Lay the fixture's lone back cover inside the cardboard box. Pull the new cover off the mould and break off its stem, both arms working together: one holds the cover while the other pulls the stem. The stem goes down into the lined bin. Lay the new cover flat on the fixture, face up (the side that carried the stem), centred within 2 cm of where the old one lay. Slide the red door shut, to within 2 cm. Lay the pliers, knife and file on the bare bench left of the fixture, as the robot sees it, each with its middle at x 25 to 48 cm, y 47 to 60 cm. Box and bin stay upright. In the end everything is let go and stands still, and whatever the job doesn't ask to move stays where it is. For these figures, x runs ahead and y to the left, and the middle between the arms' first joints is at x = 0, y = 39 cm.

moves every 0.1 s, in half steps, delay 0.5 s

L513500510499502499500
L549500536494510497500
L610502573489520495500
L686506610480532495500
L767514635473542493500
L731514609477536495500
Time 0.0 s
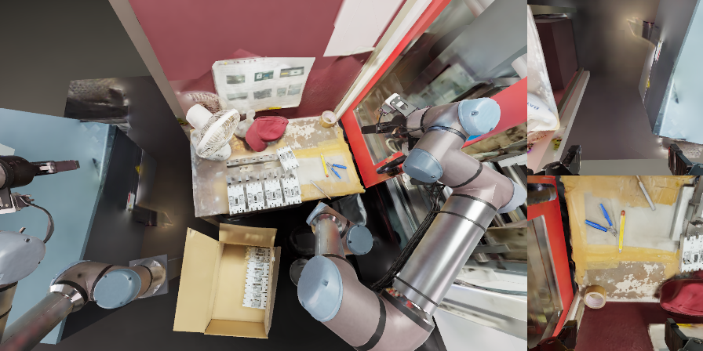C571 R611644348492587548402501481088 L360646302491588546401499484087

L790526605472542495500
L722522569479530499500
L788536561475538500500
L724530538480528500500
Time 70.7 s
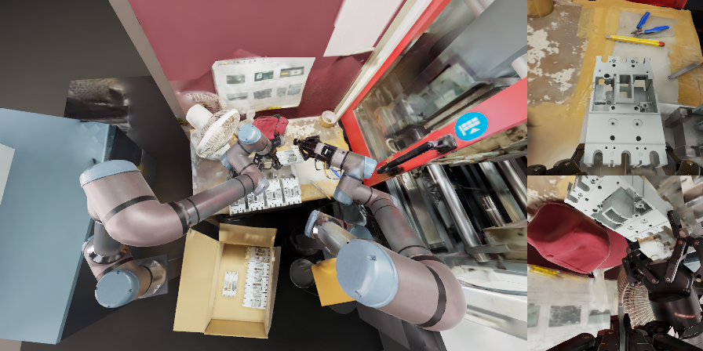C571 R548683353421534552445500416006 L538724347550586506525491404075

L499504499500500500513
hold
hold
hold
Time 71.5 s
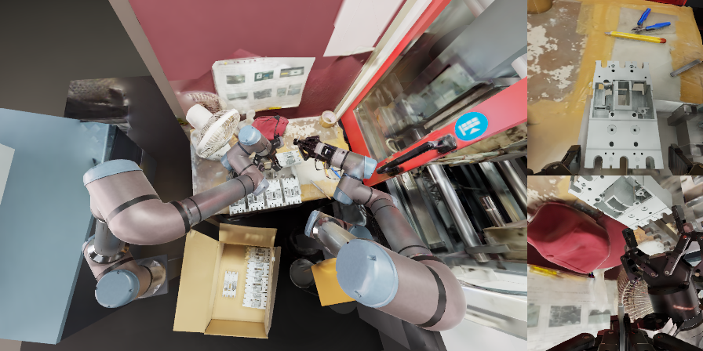C571 R548683353421534552445500416006 L538726347550586505525491404088

L494488500
L489476500
L482466499
L479456499
L477452498
L477454498
L482464499
L487474499
L493482499
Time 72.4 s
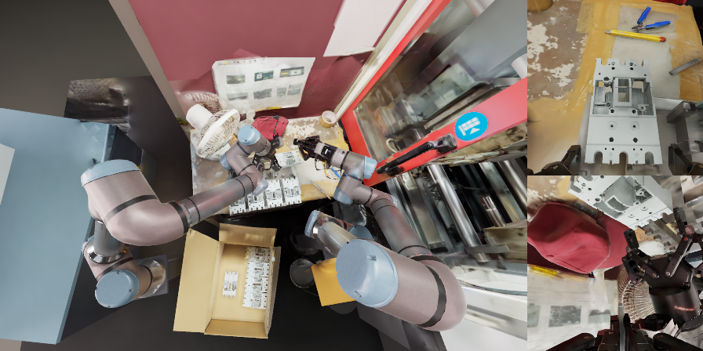C571 R548683353421534552445500416006 L537725346550587505526491404088

L496488499
L499492499
L500496500
hold
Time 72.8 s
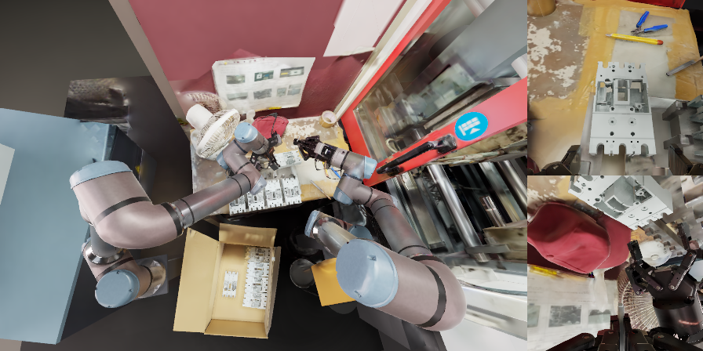C571 R548683353421534552445500416006 L534721346550587505526491404088

hold
hold
hold
L505496491
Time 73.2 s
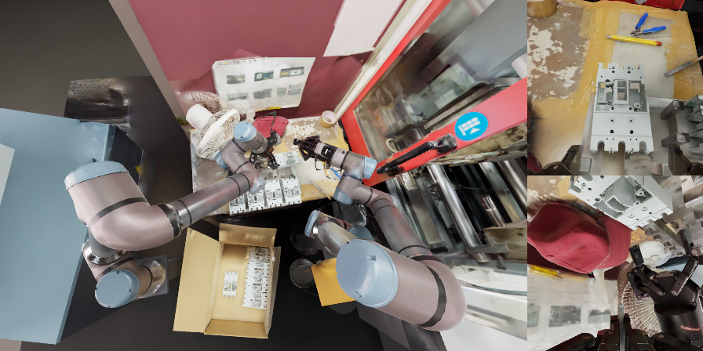C571 R548683353421534552445500416006 L533719346550586505525491404088

L515478462497500503500
L528454416497500506500
L538422356493498510500
L543392297493498513500
L536368240490496516500
L524392285493498513500
L505382250495496514500
L497416316496498510500
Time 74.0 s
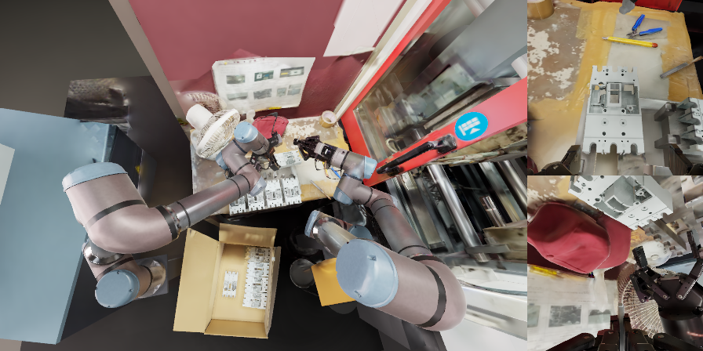C571 R548683353421534552445500416006 L535716342549587505526491404088

L476400271496496513500
L446388234497496514500
L449408279499496513500
L416402250500496514500
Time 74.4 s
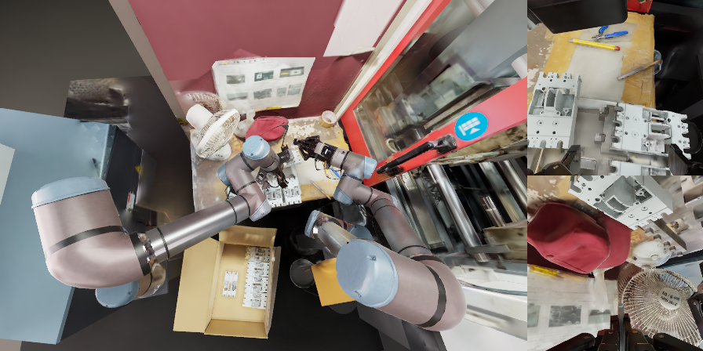C571 R548683353421534552445500416006 L540703316544590502527489404088

L430432319500498511500
L397426293503496511500
L360428279503496511500
L379444323503496508500
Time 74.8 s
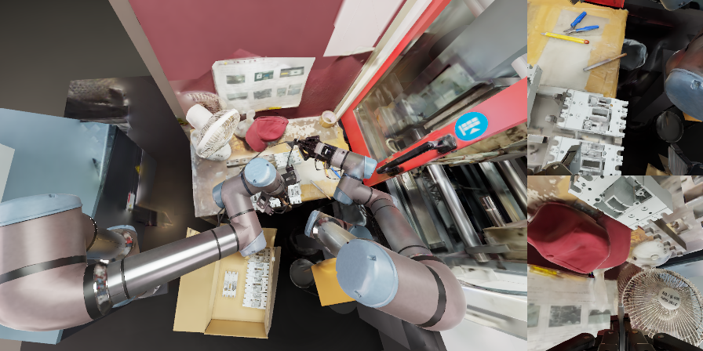C571 R548683353421534552445500416006 L538690289540592501529489405088

L348448320506496508500
L327460333507496507500
L303472344510496504500
L292486364511496503500
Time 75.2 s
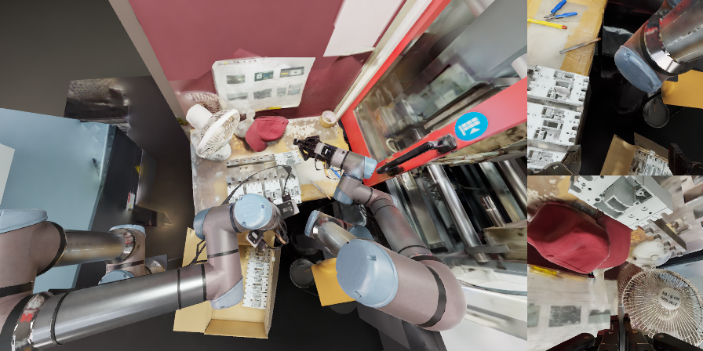C571 R548683353421534552445500416006 L529680263535594502531490405088

L297502393511496500500
L316516426511496497500
L341526452510496496500
L371532473508498494500
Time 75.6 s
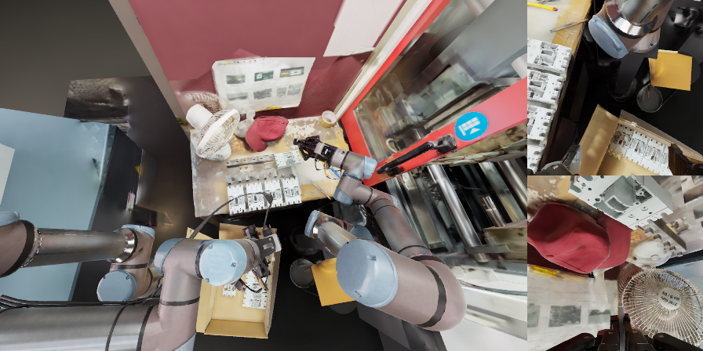C571 R548683353421534552445500416006 L511673240531595504533493406088

L402532486506498494500
L432526496504500496500
L458518498
L476512499
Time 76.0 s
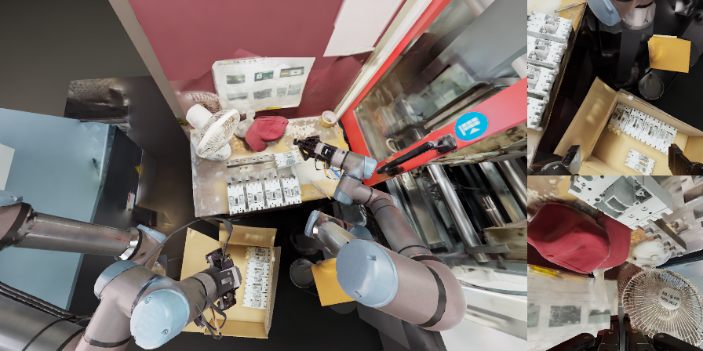C571 R548683353421534552445500416006 L487671225531595509535498406088

L489508500
L494504500
L497504500
hold
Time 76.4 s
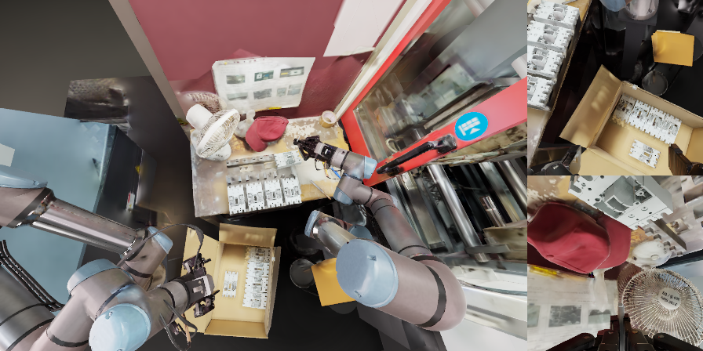C571 R548683353421534552445500416006 L473675222533594512536499407088

hold
hold
hold
hold
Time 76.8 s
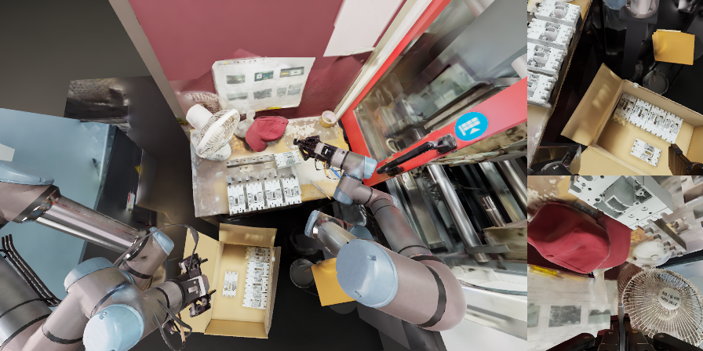C571 R548683353421534552445500416006 L471676222534593512535500406088

hold
R506504503499502499495
R523518508496508496495
R548538516488516489495
R581562523481526482495
R616588523473536474495
R652612518463546467495
R683634504454552461495
